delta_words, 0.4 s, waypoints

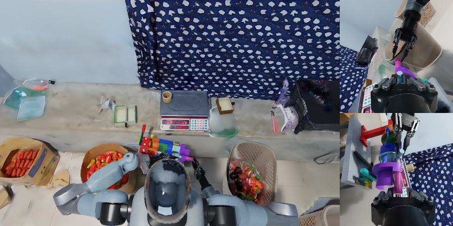R 152 1273 419, -35 8 93, 20 -97 16, 36. L 41 1247 422, 91 37 19, -24 83 -50, 18. Camera 1334, 0 85 52, 100 0 0

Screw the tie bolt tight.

R right 2 down 8 away 4 tipaway 16 cw 3 tipright 3 close 1 L down 1 near 1 tipaway 0 close 1
